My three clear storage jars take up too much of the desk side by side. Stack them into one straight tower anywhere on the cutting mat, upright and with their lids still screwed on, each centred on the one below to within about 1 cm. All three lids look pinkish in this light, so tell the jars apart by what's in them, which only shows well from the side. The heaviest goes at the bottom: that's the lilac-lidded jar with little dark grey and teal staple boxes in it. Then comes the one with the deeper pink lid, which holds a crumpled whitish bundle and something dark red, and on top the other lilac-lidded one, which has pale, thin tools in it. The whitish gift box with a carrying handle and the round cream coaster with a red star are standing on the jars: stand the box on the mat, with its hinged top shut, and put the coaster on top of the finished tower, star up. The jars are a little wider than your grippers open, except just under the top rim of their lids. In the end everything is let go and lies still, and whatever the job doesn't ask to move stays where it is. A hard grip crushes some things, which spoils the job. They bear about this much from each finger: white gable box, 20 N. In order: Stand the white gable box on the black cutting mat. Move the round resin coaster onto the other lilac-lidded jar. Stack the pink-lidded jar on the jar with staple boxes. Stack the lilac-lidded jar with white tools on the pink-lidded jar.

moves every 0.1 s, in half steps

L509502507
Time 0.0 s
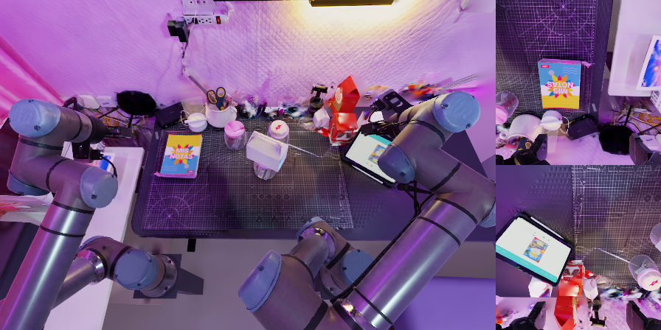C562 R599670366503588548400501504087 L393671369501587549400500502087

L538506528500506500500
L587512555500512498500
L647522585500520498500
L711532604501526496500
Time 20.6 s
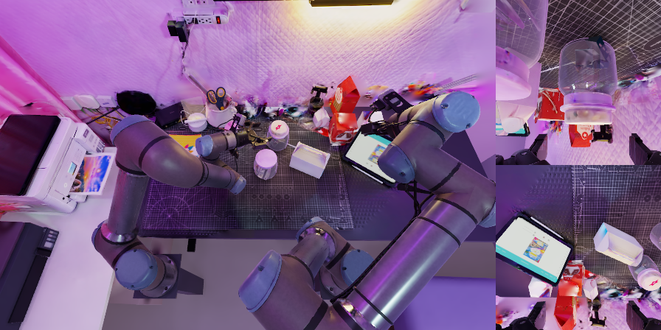C562 R599670366503588548400501504087 L519737419583533546451500587087

L500508502
L502504502
hold
hold
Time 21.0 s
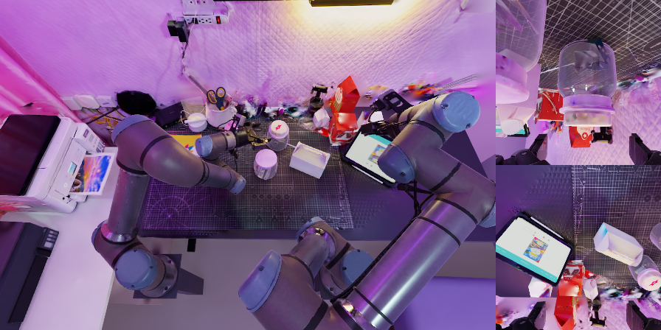C562 R599670366503588548400501504087 L519738419583533546452500587087

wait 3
L508506503
L513512508
L521516511
L524520514
L528522516
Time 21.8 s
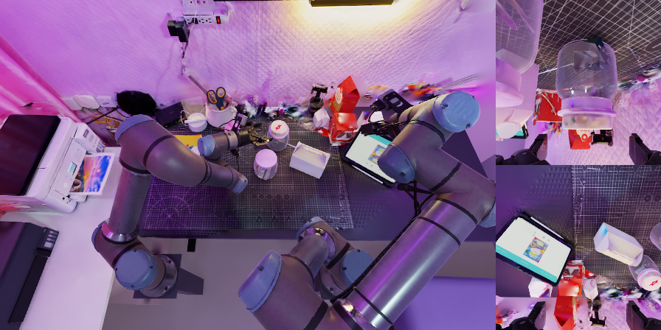C562 R599670366503588548400501504087 L520739420583533546451500587087

L528522516
L530520517
L532520517
L532518517
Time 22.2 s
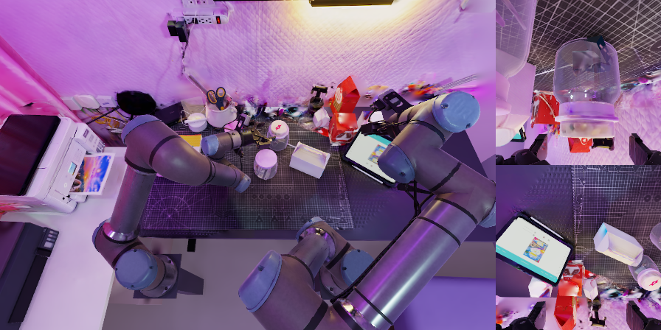C562 R599670366503588548400501504087 L524742423583533546451500587087

L534516519
L534512519
L534510519
L536506519
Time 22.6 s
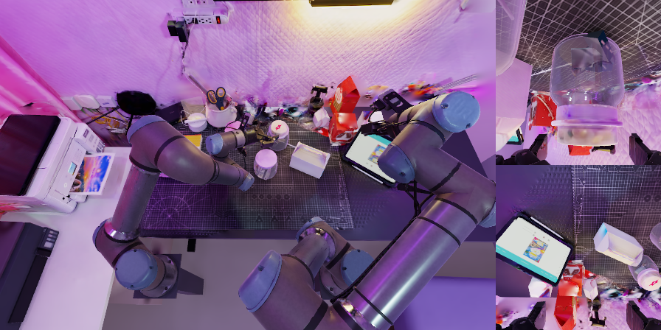C562 R599670366503588548400501504087 L528744425583533546451500587087

L536504517
L536502517
L536502517
L528502514
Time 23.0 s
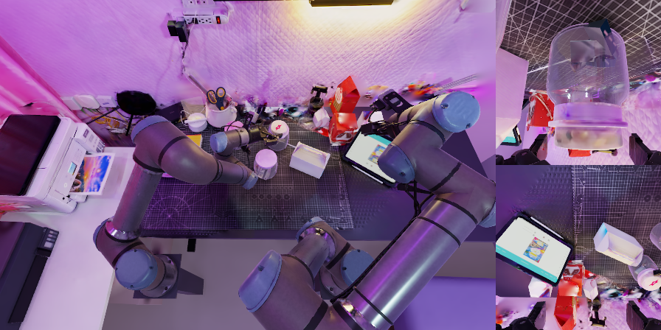C562 R599670366503588548400501504087 L532744427583533546451500587087

L525502512
L521502509
L519500509
L517500507
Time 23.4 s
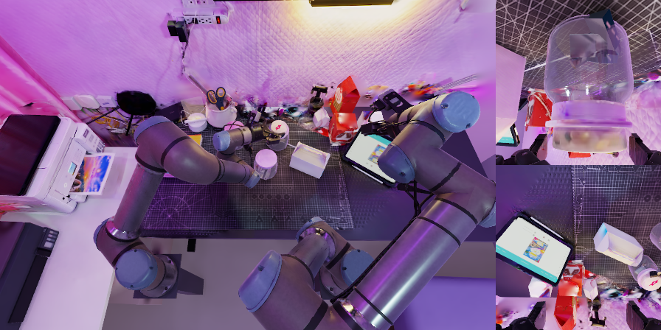C562 R599670366503588548400501504087 L535744429583533546451500587087

L513500506
L510500503
L506500501
hold
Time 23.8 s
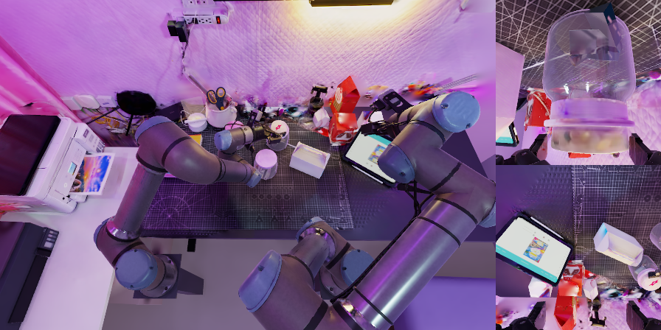C562 R599670366503588548400501504087 L536744430583533546451500587087

L502500500500500500477
L502500500500500500477
L500500500500500500477
L500502500
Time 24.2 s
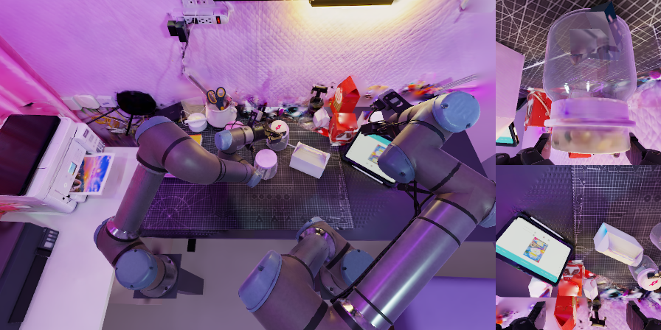C562 R599670366503588548400501504087 L536744430583533546451500587080

L500500500500500500483
L500500500500500500486
L500490500500500500486
L500480500500500500486
L500470500
L500458498
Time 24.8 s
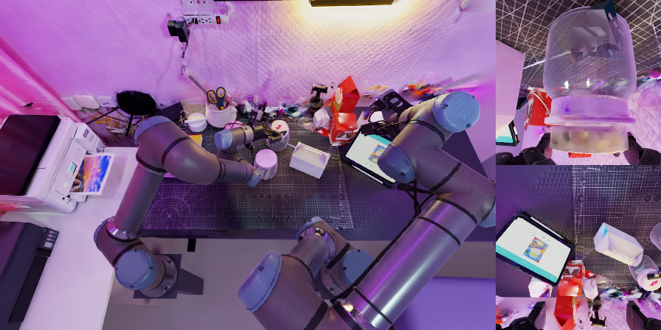C562 R599670366503588548400501504087 L536744430583533546451501587077

L500452498
L498452498
L498462500
L498472500
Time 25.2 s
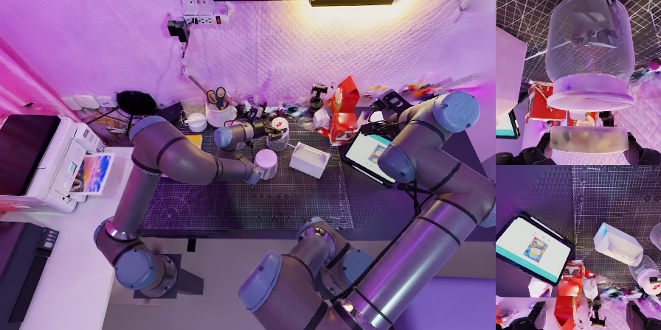C562 R599670366503588548400501504087 L536738430583533546451501587077

L498482500
L498488500
L498492500
L500494500
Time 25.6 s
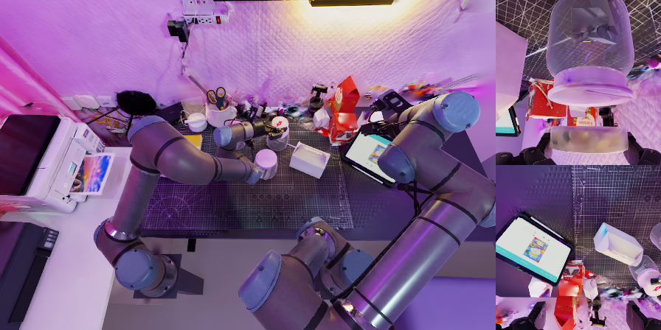C562 R599670366503588548400501504087 L536737429583533546451500587077

hold
hold
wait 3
L496504483
L483514437
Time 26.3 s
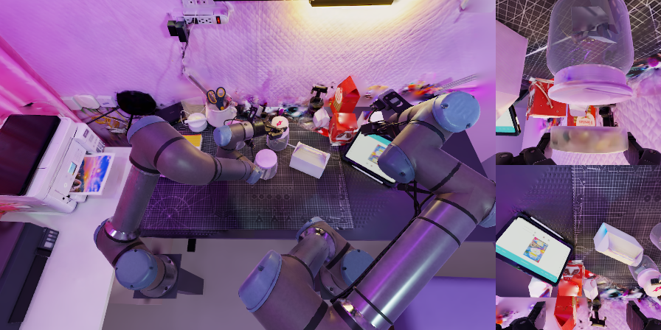C562 R599670366503588548400501504087 L536736429583533546451500587077

L464522375
L438526317
L415524281
L402516279
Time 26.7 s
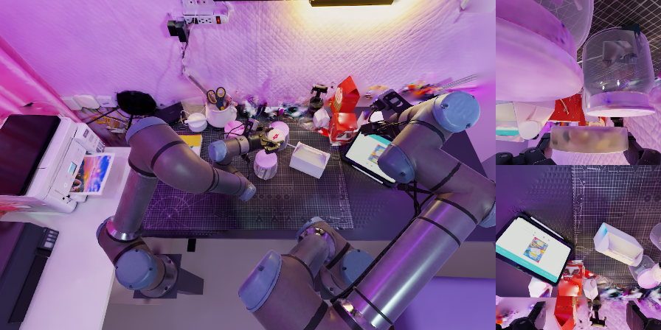C562 R599670366503588548400501504087 L530739410583533546451500587077

L408508314
L432502373
L457500423
L478500460
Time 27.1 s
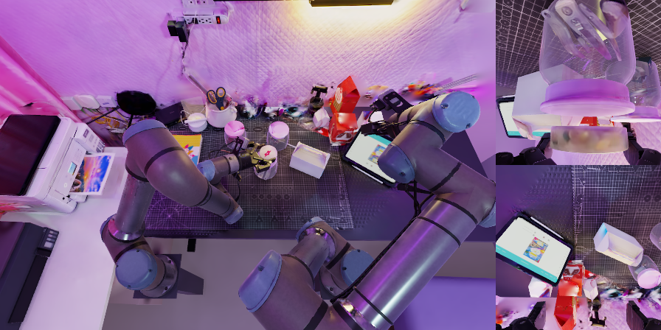C562 R599670366503588548400501504087 L521740393583533546451500587077

L489500480
L495500491
L499500496
hold
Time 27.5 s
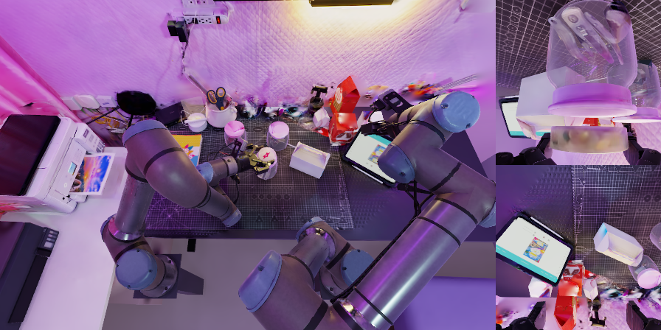C562 R599670366503588548400501504087 L520740391583533546451500587077

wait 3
L499506504
L497514506
L497520506
L497524506
L497522504
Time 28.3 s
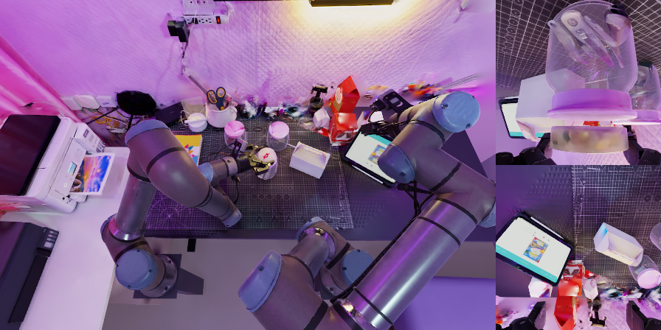C562 R599670366503588548400501504087 L520742391583533546452501587077

L499518504
L500514502
L500510502
L500508502
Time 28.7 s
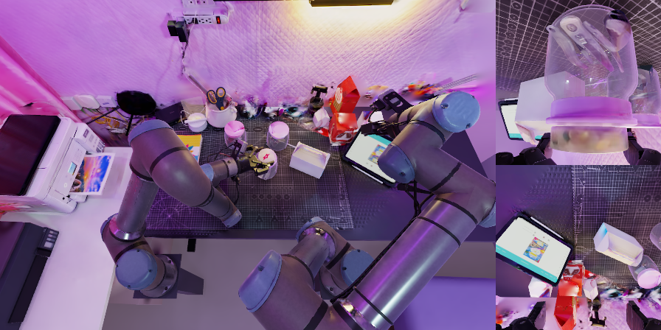C562 R599670366503588548400501504087 L520743391583533546452501587077

L500506502
L500504502502500500514
L500504502502500500510
L498502502500500500510
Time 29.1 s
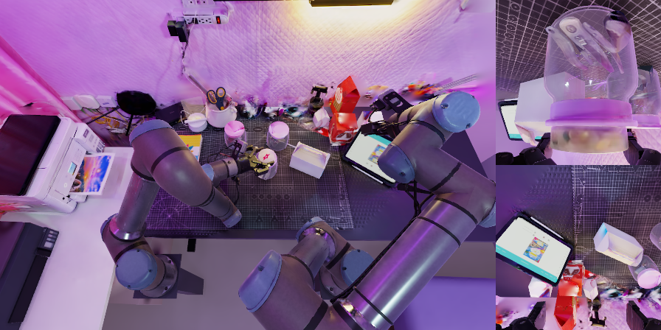C562 R599670366503588548400501504087 L520744391583532546452500588077

L498502502500500500510
L498502502500500502510
hold
hold
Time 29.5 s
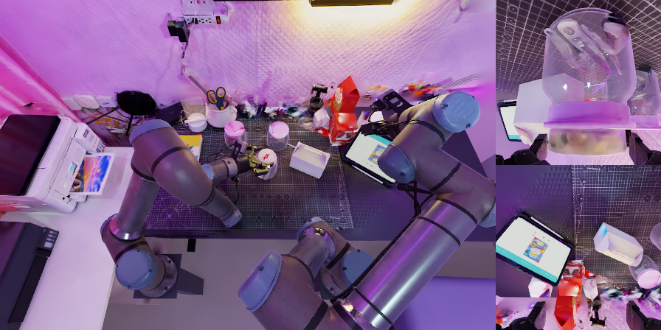C562 R599670366503588548400501504087 L520744391583533546452500587087

hold
L500496498
L500496498
hold
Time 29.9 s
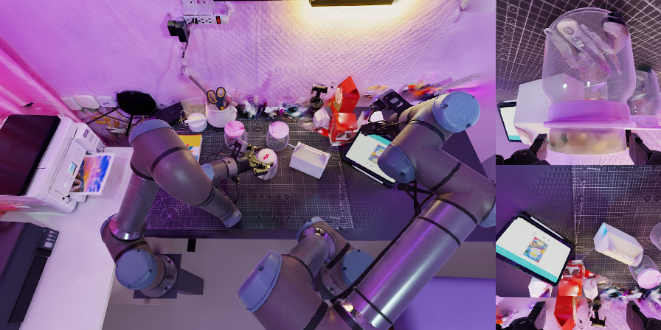C562 R599670366503588548400501504087 L520744391583533546452500587087

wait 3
L493498495
L485496492
L476492486
L468490483
